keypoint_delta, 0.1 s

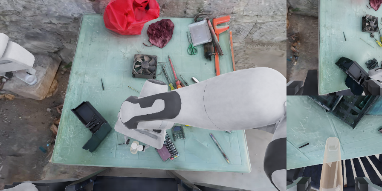R -31 781 107, -28 71 -65, 92 1 -38, 58. L -390 522 292, 29 96 -1, 96 -29 -3, 78. Camera 860, 0 92 38, 100 0 0

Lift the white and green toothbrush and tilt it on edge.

R507480518496499502504499499 L500500500
